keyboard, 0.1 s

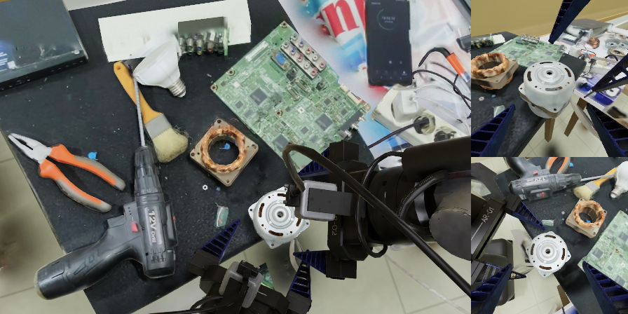R 86 931 132, -64 77 4, 6 -1 100, 103. L 49 991 103, 41 33 85, 91 -6 -42, 103. Camera 1022, 0 98 22, 100 0 0

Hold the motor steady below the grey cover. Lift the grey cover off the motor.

R> a2 f4 L> d2 f3 w5 q1
